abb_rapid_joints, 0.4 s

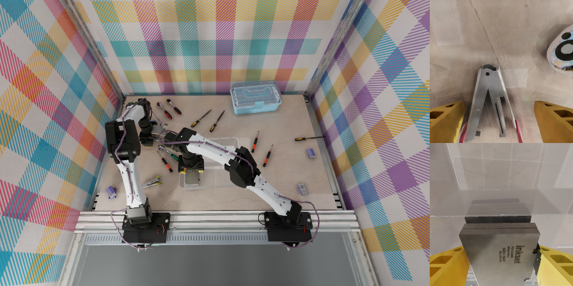R joints 62 147 141 -88 -7 56, 214 115 62, -15 -2 -99, 7 -100 1, 60. L joints 6 130 100 -62 0 97, 422 346 15, -4 0 -100, -100 3 4, 70. Camera -162 6 950, 51 0 -86, 0 -100 -1
T_ROB_R: MoveAbsJ [61.7,147.2,140.6,-88.4,-6.9,56.4], vmax, fine, tool0;
T_ROB_R: g_MoveTo 60.4;
T_ROB_L: MoveAbsJ [5.7,129.9,100.2,-62.2,0.0,97.1], vmax, fine, tool0;
T_ROB_L: g_MoveTo 70.1;

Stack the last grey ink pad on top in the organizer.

T_ROB_R: MoveAbsJ [61.9,148.4,142.7,-89.0,-6.5,56.1], vmax, fine, tool0;
T_ROB_R: g_MoveTo 46.8;
T_ROB_L: MoveAbsJ [5.9,130.2,100.3,-60.9,-0.1,97.5], vmax, fine, tool0;
T_ROB_L: g_MoveTo 71.4;
